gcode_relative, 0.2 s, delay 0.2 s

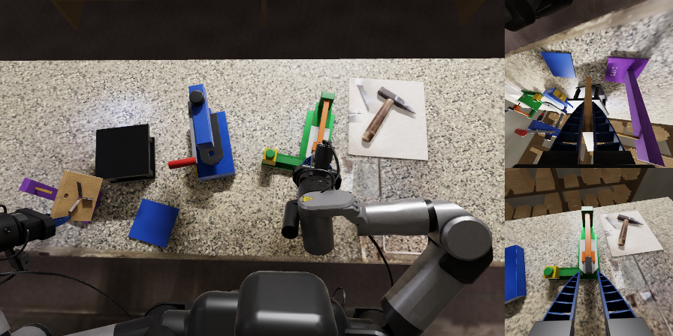R 433 -136 183, 71 -13 -69, -19 -98 -1, 32. L 265 555 196, 35 -29 -89, 25 95 -21, 14. Camera 147 1 1083, 28 5 -96, 2 -100 -4

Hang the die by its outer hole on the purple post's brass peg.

T1 G91 G1 X0.0 Y0.0 Z0.0 A0.0 B0.0 C0.0 S32.3
T2 G91 G1 X1.4 Y8.9 Z-0.8 A0.0 B0.0 C0.0 S0.0
